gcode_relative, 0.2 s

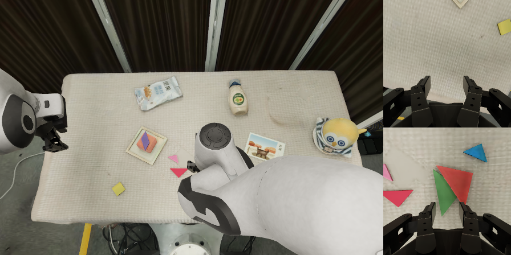R 362 -66 56, 0 0 -100, -4 -100 0, 37. L 437 395 169, 0 0 -100, -95 -30 0, 51. Camera 173 -24 850, 41 2 -91, 2 -100 -1

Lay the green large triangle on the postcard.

T1 G91 G1 X-6.5 Y3.8 Z0.3 A0.0 B0.0 C-5.0 S37.2
